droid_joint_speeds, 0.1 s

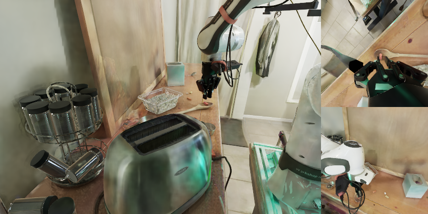R joints -12 -2 -37 -142 -4 140 -5, 309 -354 57, -1 0 -100, 65 76 0, 26. Camera 262 518 405, 28 -86 -43, -95 -31 -2

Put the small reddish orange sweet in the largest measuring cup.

[0.01, 0.11, 0.00, -0.04, 0.11, 0.13, -0.28, 0.71]
